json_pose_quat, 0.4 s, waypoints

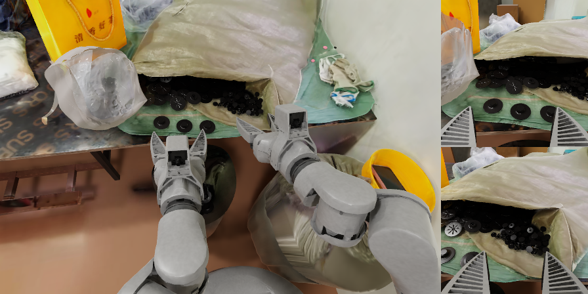R 676 -16 121, 83 10 -54, 12 -99 0, 78. L 647 184 104, 89 3 -45, 3 -100 -1, 109. Camera 340 158 601, 47 -14 -87, -10 -99 10
{"right": {"position": [0.676, -0.016, 0.121], "rotation": [0.028, -0.877, -0.052, -0.477], "gripper": 0.078}, "left": {"position": [0.647, 0.184, 0.104], "rotation": [0.011, -0.852, -0.009, -0.524], "gripper": 0.109}}

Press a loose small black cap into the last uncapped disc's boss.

{"right": {"rotation": [0.028, -0.877, -0.051, -0.477], "gripper": 0.080}, "left": {"position": [0.632, 0.178, 0.111], "rotation": [-0.003, -0.867, 0.012, -0.497], "gripper": 0.110}}
